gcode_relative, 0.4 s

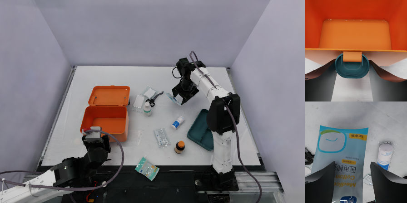R 414 -166 102, 13 -6 -99, -75 -66 -5, 52. L 185 233 107, 94 1 -33, 1 -100 1, 49. Camera -96 9 839, 56 -2 -83, -2 -100 2

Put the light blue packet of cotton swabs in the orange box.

T1 G91 G1 X3.6 Y-3.0 Z-10.9 A0.0 B0.0 C0.0 S51.8
T2 G91 G1 X0.0 Y0.6 Z0.0 A0.0 B0.0 C0.0 S5.2
